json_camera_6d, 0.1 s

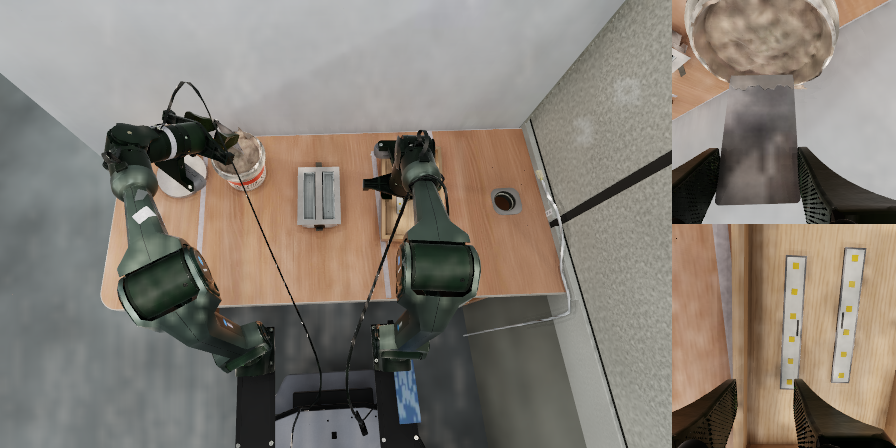R 142 -65 853, -1 29 96, 100 1 1, 34. L -235 -189 752, 44 -34 83, -80 -57 19, 49. Camera 850, 1 -33 -94
{"right": {"position": [0.142, -0.065, 0.853], "rotation": [0.004, -0.958, 0.287, 1.000, 0.005, 0.005], "gripper": 0.034}, "left": {"position": [-0.235, -0.189, 0.752], "rotation": [-0.411, 0.749, 0.520, -0.800, -0.570, 0.189], "gripper": 0.049}}

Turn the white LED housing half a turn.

{"right": {"position": [0.060, -0.075, 0.843], "rotation": [-0.006, -0.948, 0.318, 1.000, -0.006, 0.002], "gripper": 0.044}, "left": {"position": [-0.235, -0.189, 0.752], "rotation": [-0.411, 0.749, 0.520, -0.800, -0.570, 0.189], "gripper": 0.009}}
